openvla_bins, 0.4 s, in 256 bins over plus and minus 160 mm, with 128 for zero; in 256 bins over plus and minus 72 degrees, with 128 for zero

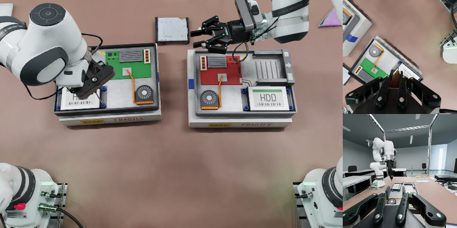R 77 -244 885, -98 18 -1, -17 -92 35, 39. L -257 -86 889, -2 35 94, -73 64 -25, 24. Camera 1042, 0 -35 -94

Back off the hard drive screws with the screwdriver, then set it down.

128 128 128 128 128 128 116 129 128 127 131 98 52 0
